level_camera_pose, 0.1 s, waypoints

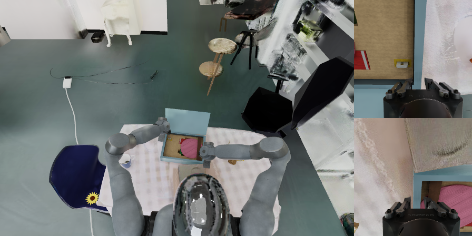R 213 1206 637, 5 91 42, -99 0 12, 29. L -70 1203 817, 5 91 42, -99 0 12, 29. Camera 1258, 1 78 63, 100 -1 0
R553801409505591542401500512029 L482801454505591542401500512029

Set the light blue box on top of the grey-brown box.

R553802410505591542401499513026 L482801454506591542401500513026
